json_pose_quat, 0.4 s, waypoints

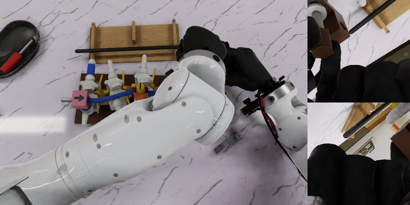R 472 -116 88, 3 99 -14, -100 3 -3, 18, tips -12 -129 205, -5 -150 197, -24 -125 103, -9 -127 94, 10 -120 89. L 445 -98 129, -1 -17 -98, 100 -8 0, 15, tips 1 148 192, 3 162 184, -15 136 94, 0 135 82, 16 127 79. Camera 151 -2 700, 35 2 -93, 0 -100 -2
{"right": {"position": [0.472, -0.116, 0.088], "rotation": [0.478, -0.532, 0.535, 0.450], "gripper": 0.018, "thumb": [-0.012, -0.129, 0.205], "index": [-0.005, -0.150, 0.197], "middle": [-0.024, -0.125, 0.103], "ring": [-0.009, -0.127, 0.094], "little": [0.010, -0.120, 0.089]}, "left": {"position": [0.445, -0.098, 0.129], "rotation": [0.060, 0.732, 0.676, -0.063], "gripper": 0.015, "thumb": [0.001, 0.148, 0.192], "index": [0.003, 0.162, 0.184], "middle": [-0.015, 0.136, 0.094], "ring": [0.000, 0.135, 0.082], "little": [0.016, 0.127, 0.079]}}

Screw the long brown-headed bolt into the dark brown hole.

{"right": {"rotation": [0.478, -0.532, 0.536, 0.449], "gripper": 0.000, "thumb": [-0.012, -0.129, 0.206], "index": [-0.005, -0.150, 0.198]}, "left": {"position": [0.445, -0.096, 0.128], "rotation": [0.047, 0.844, 0.529, -0.074], "gripper": 0.000}}
